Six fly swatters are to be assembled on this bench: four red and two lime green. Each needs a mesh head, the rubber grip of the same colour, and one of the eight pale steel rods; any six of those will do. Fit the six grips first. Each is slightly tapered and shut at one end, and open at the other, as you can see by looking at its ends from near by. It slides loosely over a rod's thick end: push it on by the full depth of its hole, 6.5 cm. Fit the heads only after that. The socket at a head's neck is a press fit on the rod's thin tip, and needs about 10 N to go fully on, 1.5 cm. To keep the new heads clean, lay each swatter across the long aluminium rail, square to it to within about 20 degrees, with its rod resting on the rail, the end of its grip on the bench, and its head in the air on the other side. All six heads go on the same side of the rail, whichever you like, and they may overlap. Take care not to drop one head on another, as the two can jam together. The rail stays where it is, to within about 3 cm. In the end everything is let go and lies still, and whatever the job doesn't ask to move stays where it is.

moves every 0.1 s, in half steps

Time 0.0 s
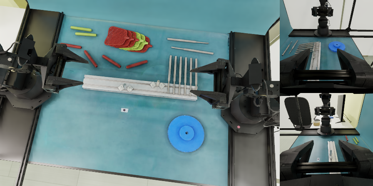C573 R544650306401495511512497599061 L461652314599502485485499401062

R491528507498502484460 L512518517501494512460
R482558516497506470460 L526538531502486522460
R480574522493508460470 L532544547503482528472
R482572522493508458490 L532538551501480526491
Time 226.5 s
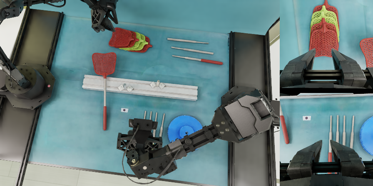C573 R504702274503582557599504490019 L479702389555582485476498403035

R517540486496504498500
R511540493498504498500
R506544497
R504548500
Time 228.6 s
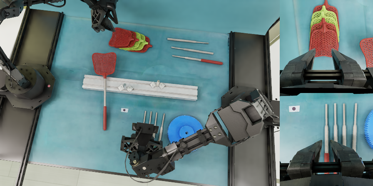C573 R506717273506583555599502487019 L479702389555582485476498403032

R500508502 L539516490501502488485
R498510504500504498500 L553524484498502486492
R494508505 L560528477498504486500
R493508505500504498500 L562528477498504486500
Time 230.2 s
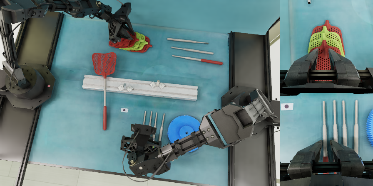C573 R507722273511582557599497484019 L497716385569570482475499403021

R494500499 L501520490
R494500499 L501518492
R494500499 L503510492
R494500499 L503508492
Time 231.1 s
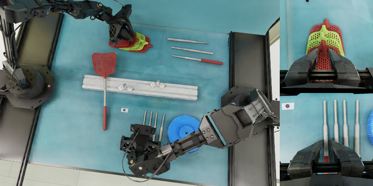C573 R507722273511582556599498484019 L497718384569570481474498403021

hold
hold
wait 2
R498500502498500500482 L500500500500500502480
R498500502498500500482 L500500500500500502480
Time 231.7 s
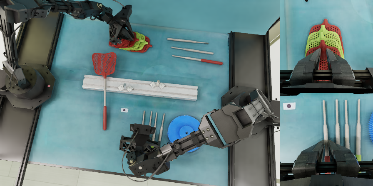C573 R506723273510582556599499485008 L497718384568570480474498403009

R502500500500500500493 L500500500500500502492
R502500500500500500493 L500498500500500500493
R504500500500500498493 L500500500500500500493
R503458488500498498493 L500458500
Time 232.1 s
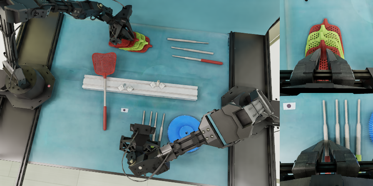C573 R506722273510582556599498485008 L497718384568571480474498403008

R499416474500496498493 L500418500
R495400470498480502493 L501386488502496500493
R492398469498464504493 L499374478506490501493
R495404474499454506493 L494394448506488503493
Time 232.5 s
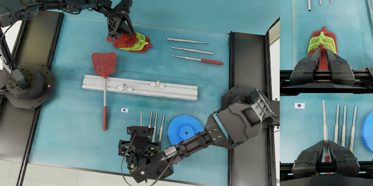C573 R505710270504582557600496498008 L497702381567572483480496402008

R504412483500452504493 L489418419507488505493
R510420497501458506493 L486450409505488507493
R513430507501462506493 L484470413505490506493
R513440511500468504493 L484484427505492506493
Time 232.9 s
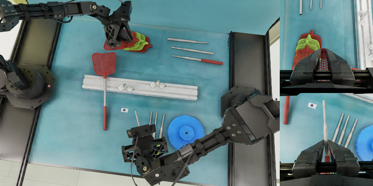C573 R506700269489583555597497523008 L496693366565576489487497401008

R518448518500468504493 L484486429504490504493
R523452524500466504493 L484486427502490504493
R523458526500468504493 L486488429502490504493
R524464530500468502493 L486490429505492506493
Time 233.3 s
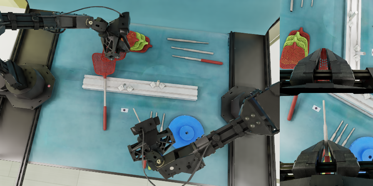C573 R509694272478583552591497542008 L494691353563578494494496400008

R526470535500468502493 L484490427505490506493
R523472540500470504493 L486490431505492506493
R523476542500470504493 L486490429506494503493
R525478541500468504493 L486492429505492506493
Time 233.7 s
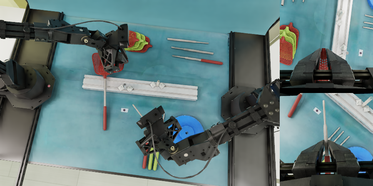C573 R513691278469583546581498559008 L491689340560580498502496400008

R524480537500470502493 L486492433504494504493
R525480539500470502493 L486490431507494505493
R527482539500468502493 L484492429507494505493
R524484537500472504493 L486492433507496505493
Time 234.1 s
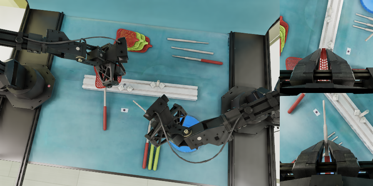C573 R517688285460583539568498573008 L489687327557582502509497400008

R525484539502470504493 L490490433505494506493
R524486537502470502493 L495488434504492504493
R522488534500474502493 L499484438504494502493
R517494524498482500493 L501486458
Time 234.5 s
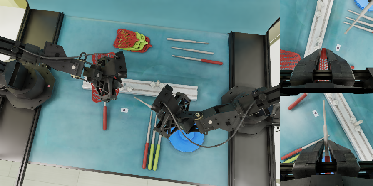C573 R520686291454583532554498584008 L487686315553584506514498401008

R513496523500484500493 L515490472504498500493
R511496525500486500493 L526492483
R509496525500488500493 L530496482502498502493
R507496523498490500493 L528496483
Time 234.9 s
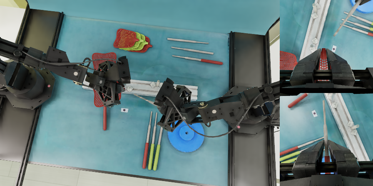C573 R521685295451583527547498588008 L489685311553585507516499401008

R506498517500490500493 L523496487502498502493
R506498515500492500493 L521496490
R507500511500494500493 L521496490
R505500507 L517498494
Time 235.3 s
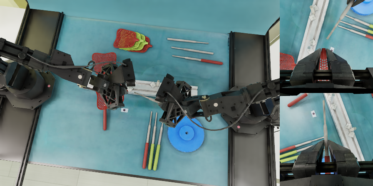C573 R522684298450583525543499590008 L492684309551585508517499401008

R502502504 L512498497
R500502500 L510498499
R500502498 L510498501
R500504500 L510500501
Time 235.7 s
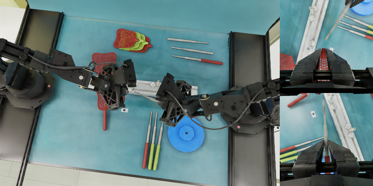C573 R522684298450583525543499590008 L493685309551585508517499401008

R498504498 L510500501
R498504498 L510498499
R498504498 L508498499
R496504498 L508498501
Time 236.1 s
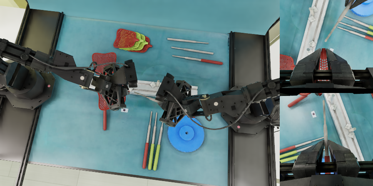C573 R522684298450583525543499590008 L493685308552585508517499401008

R496504498 L508498499
R494502499 L508498499
R494502499 L506500499
R494498499 L504500500
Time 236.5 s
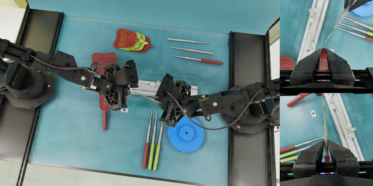C573 R522685298450583525543498590008 L494684308552585509517500401008

R494498499
R494498499
R494496499
R496498500
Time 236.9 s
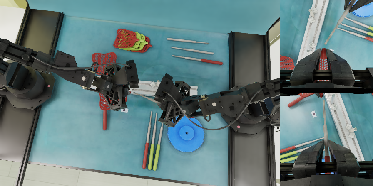C573 R521685298450583525543499590008 L494685308552585509517500401008

hold
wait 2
R492498499494506503493
R485496496489514505493
R488498497490512503493
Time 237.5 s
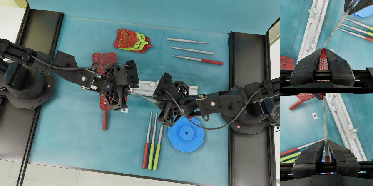C573 R519684297450583524546502589008 L494684308552585509517500401008

R494500499496508502493
hold
hold
hold
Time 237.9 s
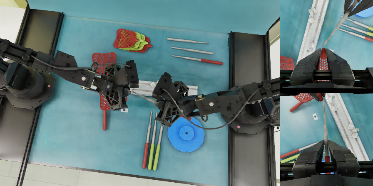C573 R519684297450583524548503588008 L494684308552585509517500401008

hold
R500498500504494498493
R500500500508488497493
R500500498509484495493
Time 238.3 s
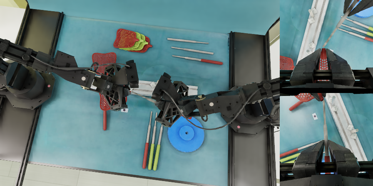C573 R519684297450583525545500589008 L494684308552585509517500401008

R500498498508484497493
R500500498506490497493
R498498496
R500500500502492500493 L500500504502502500493
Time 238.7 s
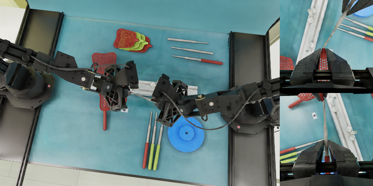C573 R519684298450583525541497591008 L494685308552585508516500401008

R501500506502488502493 L500498504502506498493
R501502508500482504493 L500498504500512498493
R502502514503478506493 L500498504500516496493
R502500518501478508493 L503496506499518494493
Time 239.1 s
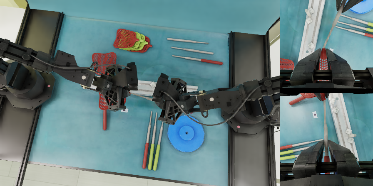C573 R519685300448583521531496595008 L494686308552585505508501400008

R502498518501478508493 L503494506499518494493
R500496516499480508493 L501492506499518494493
R500498514499482508493 L502490504497516494493
R499498510499488508493 L502490504497512494493
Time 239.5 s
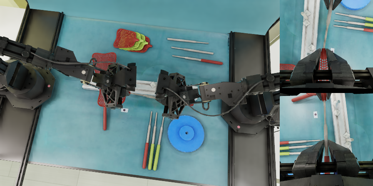C573 R520686303444582515520496598008 L494686308553585499496501400008

R499498508497490508493 L502490504497510494493
R499496510497488508493 L502490502497512494493
R499496508495492507493 L502492504497510494493
R499496506495500507493 L503492506497506494493
